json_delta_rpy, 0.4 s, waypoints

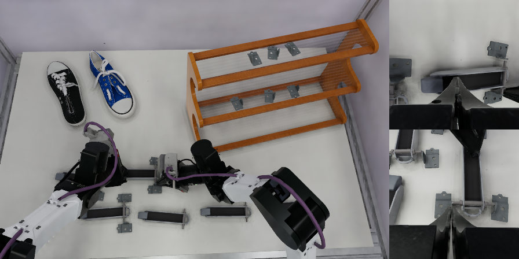R 281 57 28, 1 93 -36, 100 -1 0, 2. L 321 159 33, 61 -29 -74, -1 -93 36, 0. Camera 7 2 1003, 41 -5 -91, -4 -100 4

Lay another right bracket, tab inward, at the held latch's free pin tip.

{"right": {"position": {"x": 0.7, "y": -4.7, "z": 4.4}, "rotation": {"roll": 0.0, "pitch": -0.1, "yaw": -0.2}, "grip": 0.19}, "left": {"position": {"x": -5.5, "y": 3.7, "z": -7.6}, "rotation": {"roll": 1.0, "pitch": 1.9, "yaw": 0.0}}}
